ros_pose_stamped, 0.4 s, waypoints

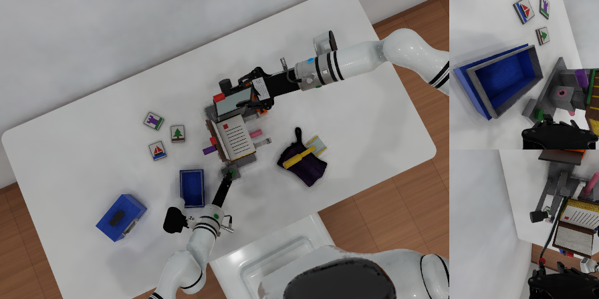R 446 -51 305, 25 82 -52, -92 3 -39, 30. L 304 44 55, 46 -53 -71, 47 -54 70, 0. Camera 275 76 1087, 10 -6 -99, -44 -90 1
right_pose: {position: {x: 0.4463, y: -0.0512, z: 0.3050}, orientation: {x: -0.669, y: 0.558, z: 0.189, w: 0.452}}
right_gripper: {position: 0.0301}
left_pose: {position: {x: 0.3040, y: 0.0436, z: 0.0548}, orientation: {x: 0.866, y: 0.325, z: 0.134, w: 0.355}}
left_gripper: {position: 0.0000}

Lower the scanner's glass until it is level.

right_pose: {position: {x: 0.4552, y: -0.0452, z: 0.3037}, orientation: {x: -0.657, y: 0.543, z: 0.198, w: 0.485}}
right_gripper: {position: 0.0298}
left_pose: {position: {x: 0.3042, y: 0.0434, z: 0.0550}, orientation: {x: 0.866, y: 0.325, z: 0.134, w: 0.356}}
